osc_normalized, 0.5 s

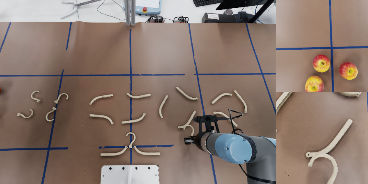R 229 -298 67, 15 0 -99, 1 -100 0, 17. L 510 824 269, 5 -1 -100, -4 -100 0, 88. Camera 190 -22 798, 36 -3 -93, -3 -100 2

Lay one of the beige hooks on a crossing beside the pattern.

[-0.055, -0.171, -0.044, 0.000, 0.000, -0.101, 1.00, 0.000, 0.000, 0.000, 0.000, 0.000, 0.000, -1.00]
